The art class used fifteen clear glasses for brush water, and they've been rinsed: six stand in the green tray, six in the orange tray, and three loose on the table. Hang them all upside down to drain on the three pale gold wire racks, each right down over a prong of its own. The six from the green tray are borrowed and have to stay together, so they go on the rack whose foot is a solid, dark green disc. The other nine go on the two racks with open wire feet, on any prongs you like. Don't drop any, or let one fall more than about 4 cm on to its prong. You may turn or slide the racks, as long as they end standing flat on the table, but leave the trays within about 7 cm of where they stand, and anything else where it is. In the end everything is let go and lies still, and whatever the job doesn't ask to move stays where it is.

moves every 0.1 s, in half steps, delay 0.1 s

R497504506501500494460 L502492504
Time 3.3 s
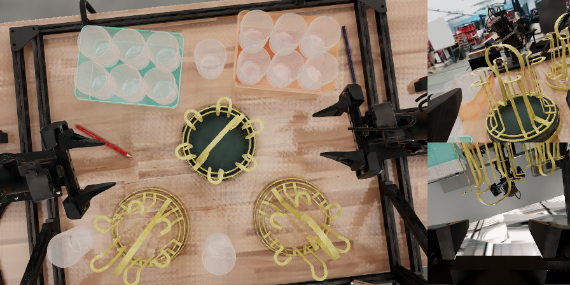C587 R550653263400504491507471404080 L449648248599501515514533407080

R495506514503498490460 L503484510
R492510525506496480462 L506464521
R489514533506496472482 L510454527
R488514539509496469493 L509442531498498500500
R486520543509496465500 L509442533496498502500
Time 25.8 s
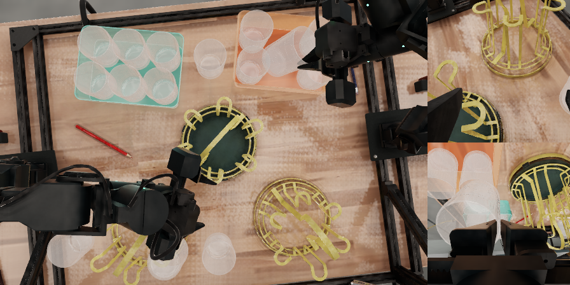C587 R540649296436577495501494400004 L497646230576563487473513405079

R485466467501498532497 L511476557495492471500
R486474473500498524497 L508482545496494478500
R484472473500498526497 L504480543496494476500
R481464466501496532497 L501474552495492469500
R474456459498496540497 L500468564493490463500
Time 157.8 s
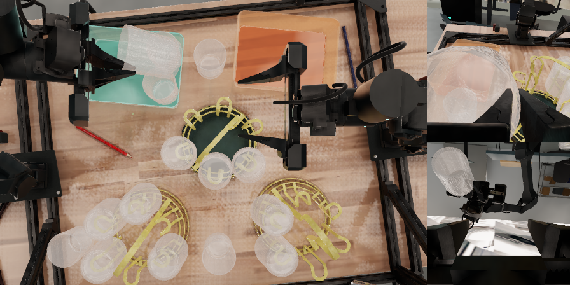C587 R506617272400509500500506400078 L466627287594535501504493400004

R481460530499502538500 L517448471504504458497
R481458530497502538500 L517448471504504458497
R479458528496502540500 L516448473504504458497
R479458528498502540500 L516446475506504460497
R480458526499504538500 L514450477504504460497
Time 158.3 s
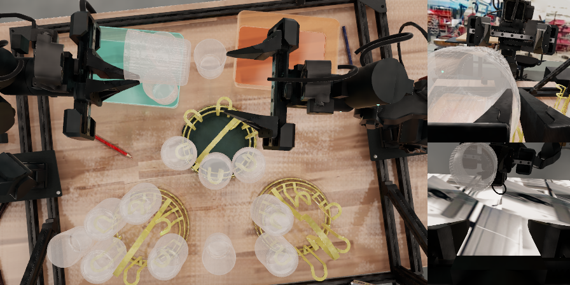C587 R501606279403474503496503400078 L471615281600500498498495400004

R478460522499504538500 L514452477504504458497
R479470514499502534500 L510460481502502460497
R483478511497502530500 L507466485501502462497
R490488505498502518500 L503478490502502472497
R494494503499500508500 L501484494502502480497
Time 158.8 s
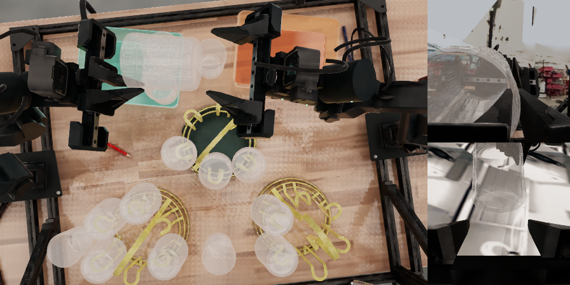C587 R496598284415448506492500400078 L474606276595469495494499400004

R496498500 L500490498501500490497
L500494500
L498496500
L498496502
L498496502
L498496500
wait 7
R494502499500502500500
R488506499
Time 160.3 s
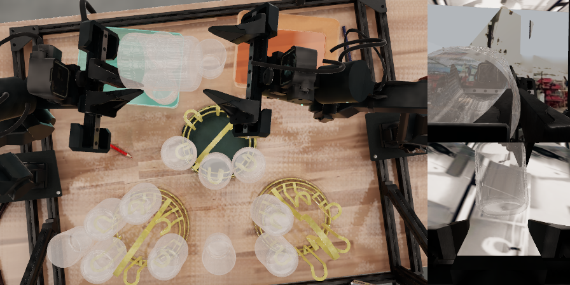C587 R495598284416446507492499400078 L474605276593463494494499400004

R484506495500504498500
R484504497
R484502499
R484504503
R486502501
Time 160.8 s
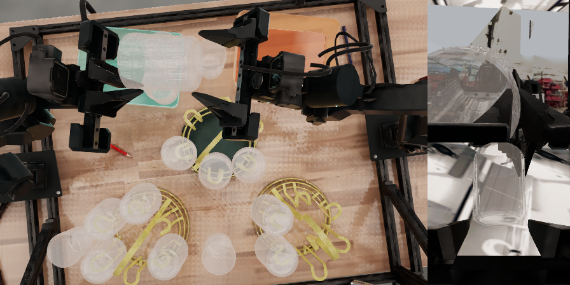C587 R491599283416447508490500400078 L474605276593463494494500400004

R486502501
R490502501
R492502501
R490502501
R490502501
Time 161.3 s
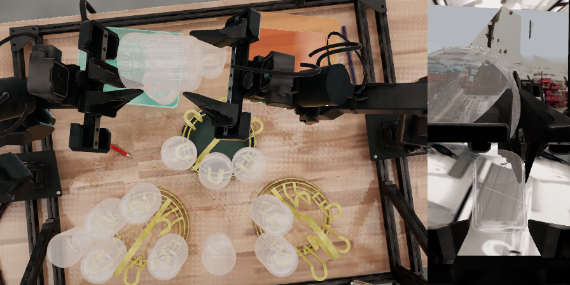C587 R488600284416447508490500400078 L474605276593463494494500400004

R494500501
R498500500500502500478
R500498500500502500478
R498500500500500500486
R500500502500500500486
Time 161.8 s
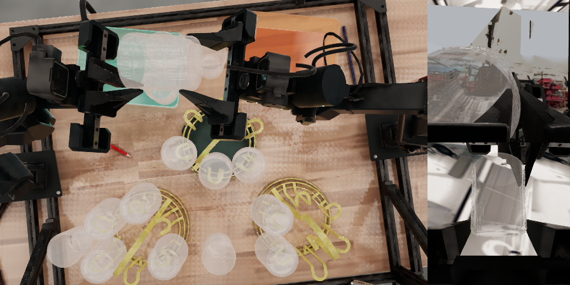C587 R487600284416447509490500401071 L474605276593463495494500400004

R500498500500500500486
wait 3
L500500500500500500527
L498500500500500500527
R504500500 L490504501500500500520
R510494499 L480508504
R514496497 L465516509500500504500
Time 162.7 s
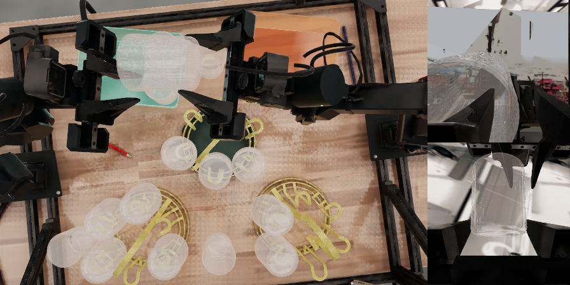C587 R487601284415448509490500401071 L472605276592462495494500400029

R518498496 L457520510501502506500
R521510494 L466538525501500514500
R519518490502498498490 L477552536502500520500
R511522489505494492490 L494560546502500526500
R505524492507490489490 L506560549503502528500
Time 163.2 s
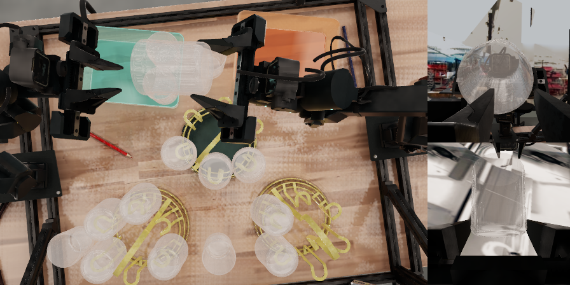C587 R491604282414449508491500400071 L465613282596472494494501400029

R505518492507490489490 L509548539502502524500
R503516492509490487490 L509548539502500524500
R501516492512488483490 L512554543504500526500
R498514496509490487490 L511544537504500522500
R499516492509488485490 L511542535502502524500
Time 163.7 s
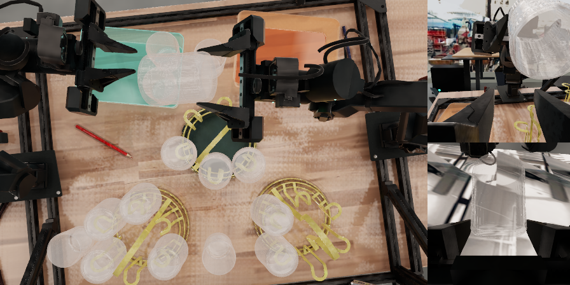C587 R492609280408460496501508400071 L467626292600494493493502400029

R499518492510486481490 L512552541501502528500
R501512494509490485490 L509540531502502522500
R499512494509488487490 L509540531502500522500
R499516494512486483490 L510548541501500528500
R497524492514482477490 L512558545505502535500
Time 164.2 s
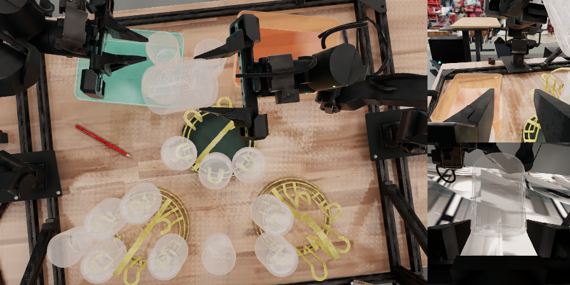C587 R491613279405474484513514402071 L469636300598515491491501400029

R497524490514482477490 L510556543505502535500
R497522492514482477490 L508552541503500534500
R499524492514482477490 L509552539503500536500
R497522492514482477490 L507548537503500536500
R497522492514482477490 L507548535503500536500
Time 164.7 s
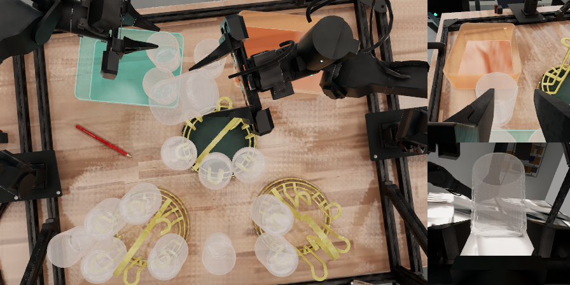C587 R491620277406497466533520408071 L472650311589545491489502401029

R497522492514482477490 L505546533503500534500
R499526492514482477490 L503544530503500534500
R499524492514482477490 L503540528503500534500
R497524492514482477490 L502538526503500536500
R497524494514482477490 L500536522503500536500
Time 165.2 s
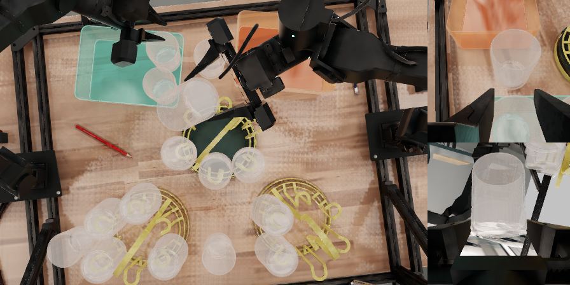C587 R490627275414520453551521417071 L473661318571570492488501401029

R497524494512484477490 L500534520503500534500
R496522496512484477490 L500528518504500526500
R497520494512484477490 L501526514502500518500
R500510496509488487490 L499518510501500510500
R500510498507490487490 L499514506
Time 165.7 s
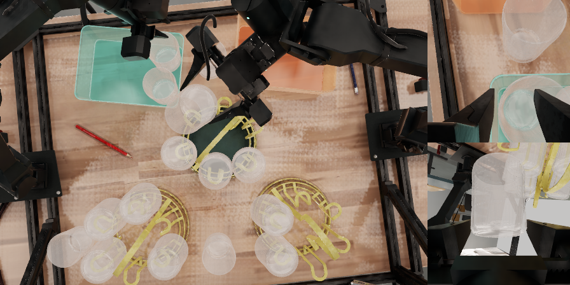C587 R490633273428542444566518427071 L473669322553585493487500401029

R498510500507488485490 L499514506
R498508498509488487490 L499514506
R498508498509490489490 L499514506
R500508500507490487490 L500512504
R500506498507490487490 L498512504
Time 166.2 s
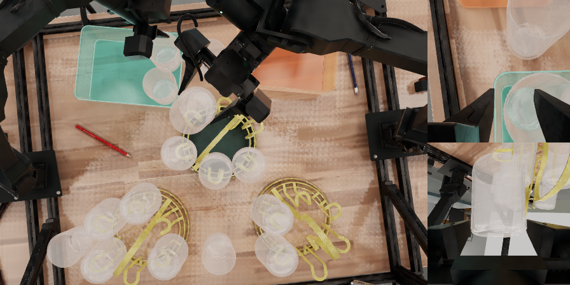C587 R490636273439553441575514435071 L473671324552585493487500401029

R500506500507492489490 L498512502
R500506500507492491490 L498510500
R500504500503496494490 L498510500
L498506500
hold
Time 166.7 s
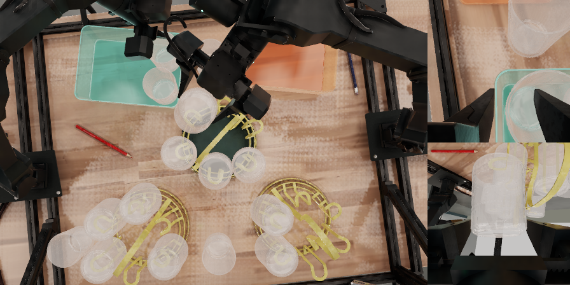C587 R490637273448561440580510441071 L473673324552585493487500401029

hold
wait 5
R496508500 L500510502
R494516503498500498490 L500520502
R490534505497500492490 L500526502
R486544505497498490490 L500528502
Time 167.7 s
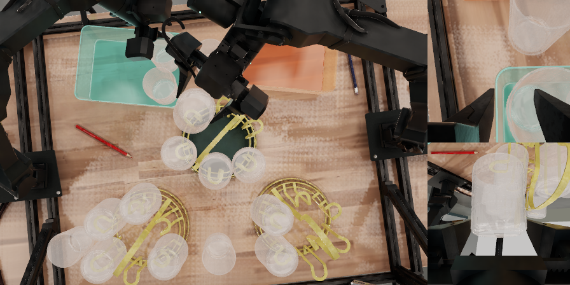C587 R489640273448561440580508440071 L473676324552585493487500401029

R486548505497500490490 L500524502
R488544503497500490490 L500522502
R490542501497500490490 L500516500
R490540499497500492490 L500514500
R492536499499500492490 L500510500500500500470
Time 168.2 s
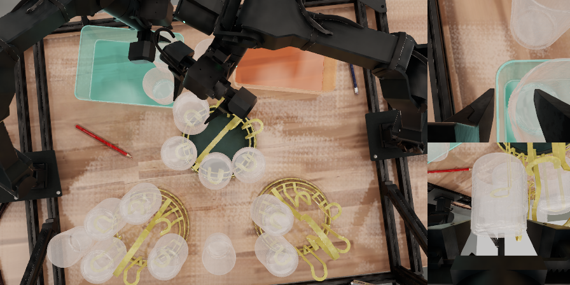C587 R486651274454563438580499441071 L473682324552585493487500401029

R494534499499500492490 L500508500500500502470
R496516500 L500502498500500500483
R496516500498500496490 L502500500500500500494
R496516500 L500502500500500500494
R496516500 L502500500500500500494
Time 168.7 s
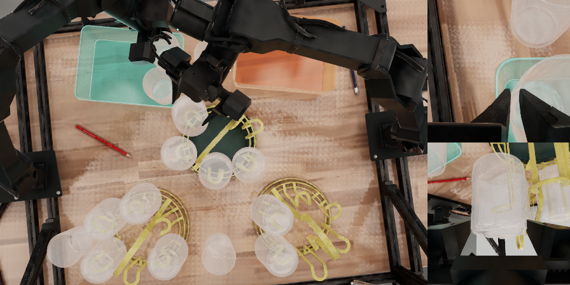C587 R485657273457565437580495441071 L472683324552585493487500401006

R498514500498500496490
R498512498
R498510500
R498506500
R500506500500500498490
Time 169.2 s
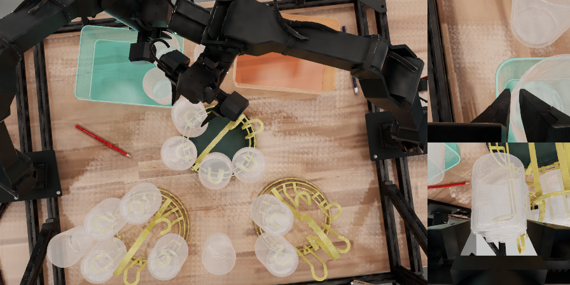C587 R485660273459565436580493441071 L472683324552585493487500401006

R500508500
R498506498
R500506500
R500504500500500498490
R500504500
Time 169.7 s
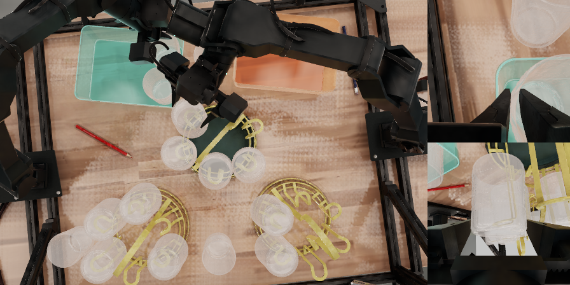C587 R485662273459565436580492441071 L473683324552585493487500401006

hold
hold
hold
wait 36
R500500500500500500514 L500486500
R500498500500500500509 L500476500
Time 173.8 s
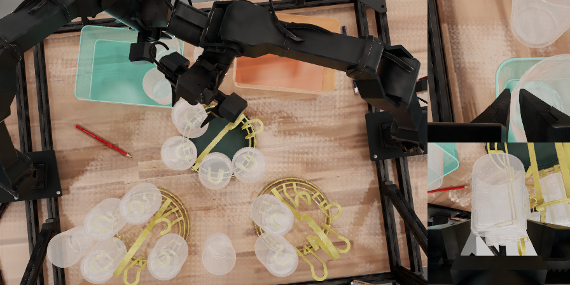C587 R485662273460566436580491441071 L473683324551586493487500401006

R500496502500500500507 L500450500
R502496502 L498428502
L500446502
R507482509498500502500 L500444500
R511464517498502504500 L498428500
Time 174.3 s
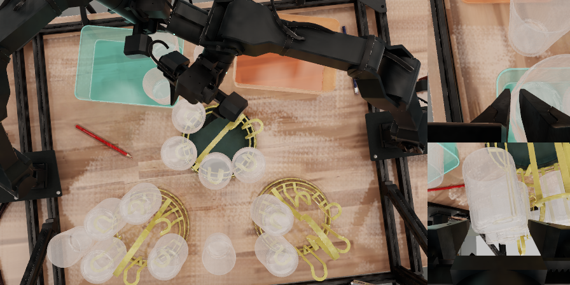C587 R485661273460565436580491441078 L473672324551586493487499401006

R518450520495508512500 L501410494501500492494
R525446516492512517500 L503414488501500486494
R531452509490516523500 L508426477500500478494
R538456505488516527500 L511432467497500470494
R542462500488518527500 L514438459495500465494
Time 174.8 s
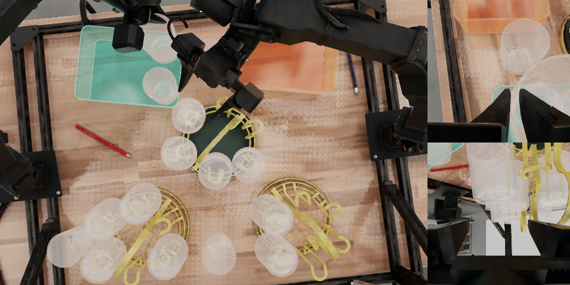C587 R490648277445555437575499434078 L474654321560580493487500401006

R544462498488518527500 L518440459497500464494
R545462496487520529500 L520442458497500464494
R545464496485518529500 L520442458497500464494
R543460496485518529500 L522440460497500464494
R543458494487518529500 L521440462497500464494
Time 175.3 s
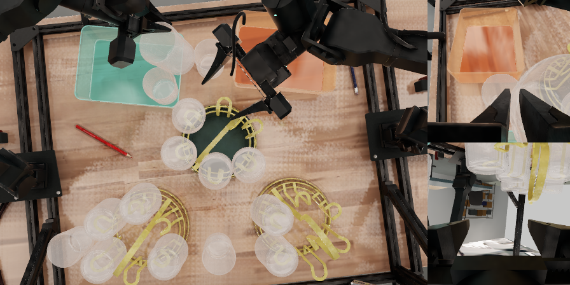C587 R500637277423531443561509422078 L479640311581558491488501401006

R539456493487520529500 L523438462497500464494
R538458497486520527500 L523438464497500464494
R536456499485520529500 L523436466497500464494
R536452497487520529500 L521436466497500462494
R534450497487520529500 L521436466495500461494
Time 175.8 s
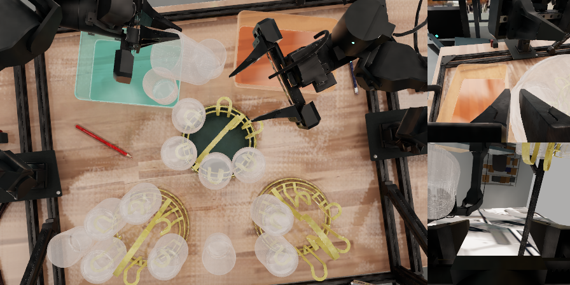C587 R510625276410503456544513411078 L486625303595530491490502401006

R532450499487520529500 L523438466495500463494
R530450499485518529500 L523436468497498464494
R528448501485518529500 L521434470497498464494
R526446502485520529500 L519434472497498464494
R524444500485520529500 L519434470497498464494
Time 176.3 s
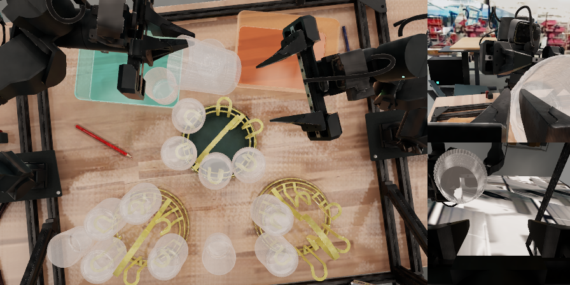C587 R517611275407476473525512404078 L492610294600498491491501400006

R522444502485520529500 L517436469497498464494
R518444502485520529500 L517440469495500463494
R512448503485520529500 L514446473495500463494
R506452503485520529500 L512452477497498464494
R498464504488516525500 L508462483497498464494
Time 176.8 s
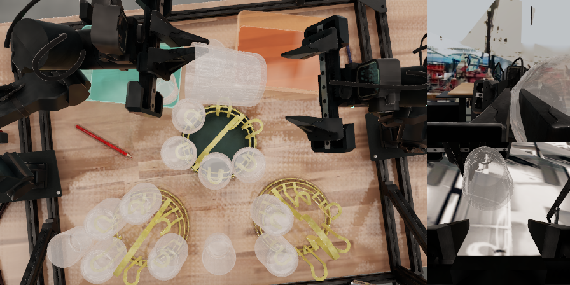C587 R521597275413451493505505400078 L497596287594468493493500400006

R494474503490514521500 L503468488497498466494
R494486501495510512500 L501478492496500476494
R496492500497504506500 L500484496497500484494
R496500504 L498490498501500492494
L496492500
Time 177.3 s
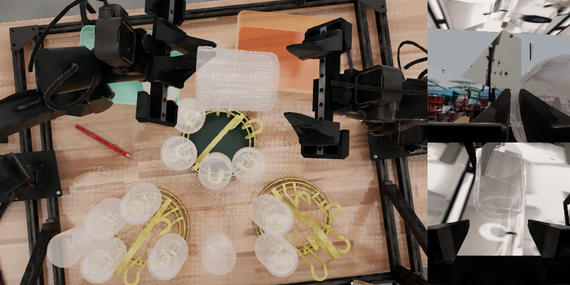C587 R520592276420440503496500400078 L499591285586449495494500400006

L498494502
L496492500
L496494500
hold
hold
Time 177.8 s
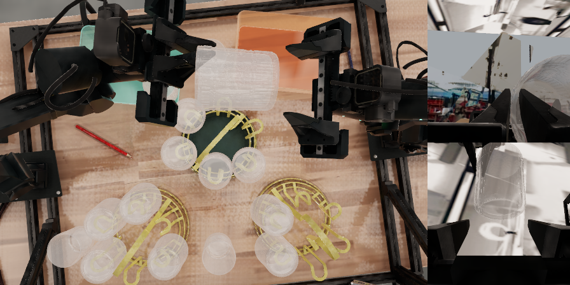C587 R520592276420440503496500400078 L499591285585448495494500400006

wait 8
R494502499500502502500
R488504499500502504500
R482506498499504506500
R482504498499504506500
R484500499
R484500501
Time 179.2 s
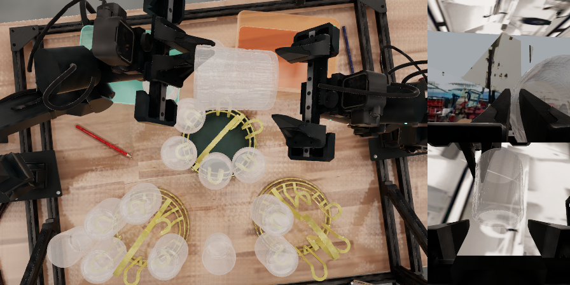C587 R516593275423437505494499400078 L498591285585448495494500400006

R484500501
R486500501
R490498501
R490500501
R490498501
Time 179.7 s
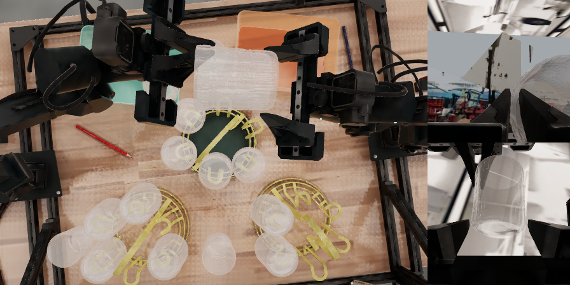C587 R513593276423437505494499400078 L498591285585448495494500400006

R490498501
R492500501
R496500500502500500478
R500498500502500500478
R500498500500500500486
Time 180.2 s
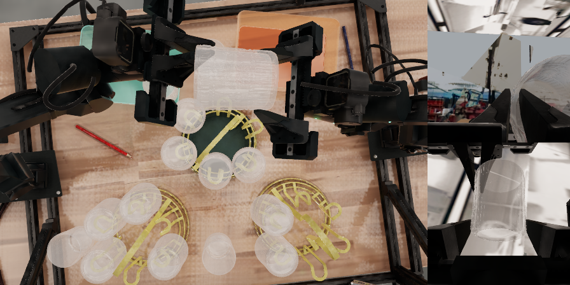C587 R511593276423437505494499400071 L498591285585448495494500400006

R500498500500500502486
R500500500500500502486
hold
hold
hold
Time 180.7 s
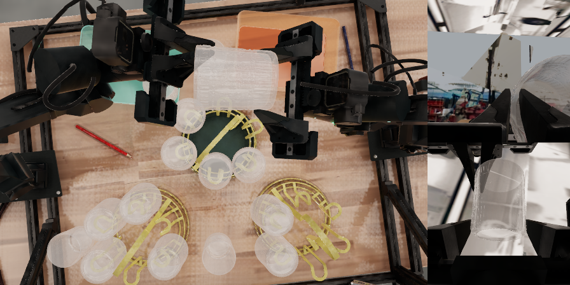C587 R511593276423436505494500400071 L498591285585448494494500400006

L500502500500500500524
L500500498500500500524
R504500500 L490500501500500500519
R508500499 L478500502
R514500497500500498490 L461504505498500502500
R518502500 L451506504498498504500
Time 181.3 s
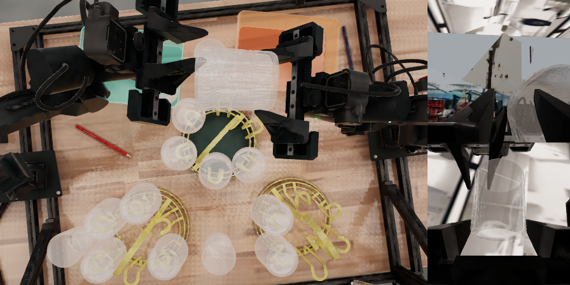C587 R512593276422437505494500400071 L495590285585448495494500400029

R520508502505496492490 L447522507495496514500
R518514504509492489490 L447534509492494521500
R511522507512488483490 L454554516489492529500
R505526509514486481490 L460562517489492531500
R501518508509490487490 L475548512492496523500
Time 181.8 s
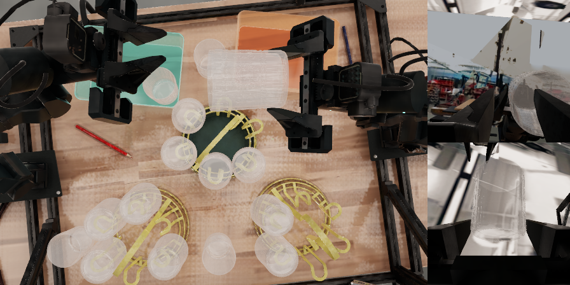C587 R515597277417445497500506400071 L482597288592461502500493400029

R499518506509492487490 L479550512492494523500
R497522508511490485490 L479560514492492527500
R499520508509492487490 L483554513492494523500
R497518506509490487490 L485552511492494523500
R495520508509488485490 L481562512490494527500
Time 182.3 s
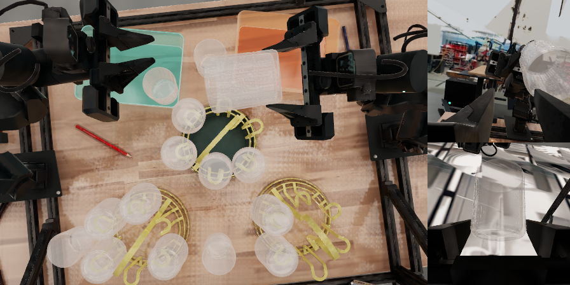C587 R515603279411457486510513401071 L477610291598481509507487401029

R497516506509490487490 L485552511492494521500
R496520504509490485490 L485554511492494523500
R495524508512490483490 L483564513490494527500
R495520508509492487490 L487554513492494523500
R495522506511490487490 L487552511492494523500
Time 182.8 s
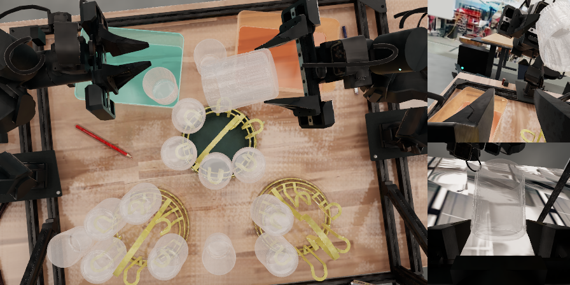C587 R514608281408471474522517404071 L472625294599504516516481403029

R493526507514488483490 L485562513489492529500
R495518506509490487490 L489546509492494521500
R494520503509490487490 L491544509492494521500
R493526507512490483490 L487554513490492527500
R493534509514486477490 L485570515487490537500
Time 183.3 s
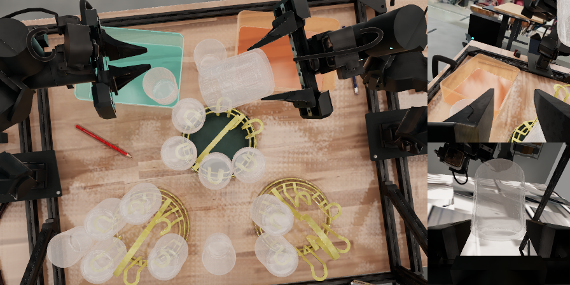C587 R513614283408485464532522408071 L469637296595525520525478406029

R491536509514486477490 L485568513487490537500
R491532509514486479490 L487562511487490535500
R491530505516484479490 L487560511485490535500
R493532505514484477490 L489554511485490535500
R493530505514484477490 L489552509487490535500
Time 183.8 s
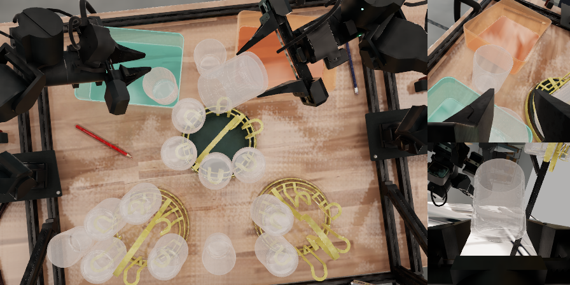C587 R511623284413508451549524416071 L465652299580555523540478411029

R493528505514486479490 L491550509487490537500
R493524505514486479490 L491546507487490537500
R493522505514486479490 L491542507487490535500
R496522504514484479490 L491540505487488535500
R496520502514484479490 L494536503487488535500
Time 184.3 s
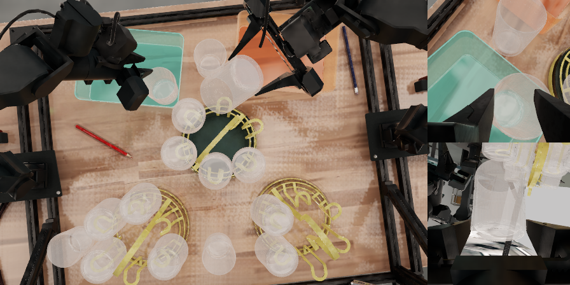C587 R510630286424530443564522426071 L463664301557579521554483417029

R496518502512486479490 L494532501487490535500
R498510502507492487490 L494520501492494523500
R498510502509492489490 L496516502492494521500
R498510502509492487490 L496518502490494523500
R498508500509492487490 L498516502492494521500
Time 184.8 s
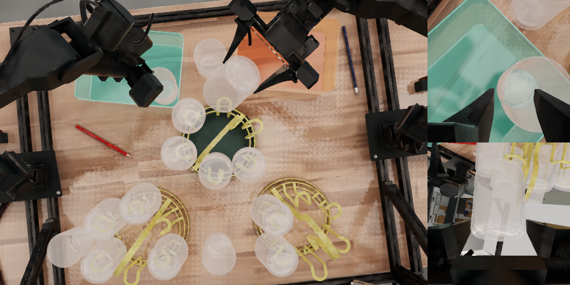C587 R509634286435546439574518435071 L462670301535592517563490423029

R498508500507492487490 L496514502492494521500
R498506500507492489490 L496512500492494521500
R500506498509490489490 L496510500492494521500
R498502498505494494490 L498508500495496514500
R498502498503496494490 L498508500495496512500
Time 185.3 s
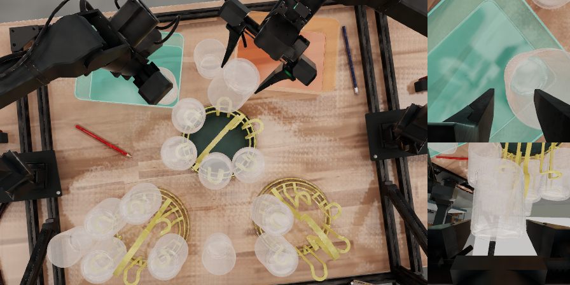C587 R509636286446557438581513442071 L461673302517598512567497426029

R498504498505496494490 L498508500495496514500
R498502500504498496490 L498508498495496512500
L500506500
hold
hold
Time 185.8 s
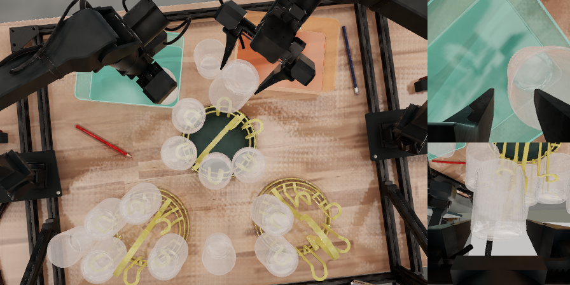C587 R509637286449560438582512444071 L461674301509599509569500428029

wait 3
R496508498500498498490 L500508500
R492518495499498494490 L500518500
R489534493499498490490 L500528500
R487544491499500486490 L500530498
R489550489501500484490 L500526498
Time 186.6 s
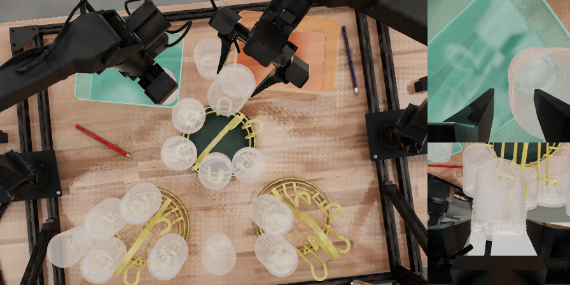C587 R508642285453562437583508445071 L461678302509599509569500428029

R489550489503500486490 L500524500
R491546491505500488490 L500520500
R493544491505500490490 L498518498
R495538491505500490490 L498512498500500500470
R497534494505500490490 L500506498500500500470
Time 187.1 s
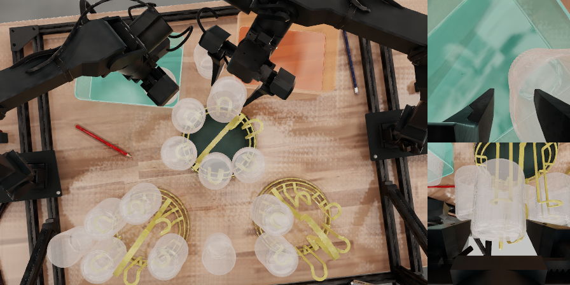C587 R505653282460568439584501446071 L461683301509599509569500428023

R498520498503500494490 L500504500500500500483
R498518498504500496490
R498520498504500496490
R498518498
R500514498502500496490
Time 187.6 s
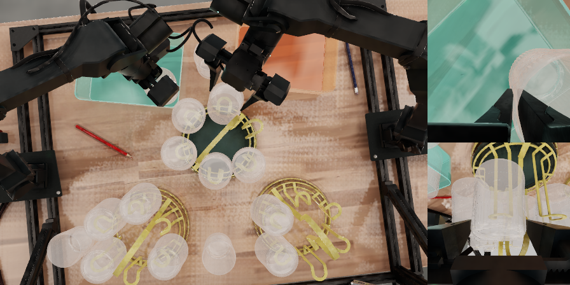C587 R505659281463572442584499446071 L461683301510599509569500428003

R500514500504502496490
R500514498
R500510498
R498506498502500498490
R500508500
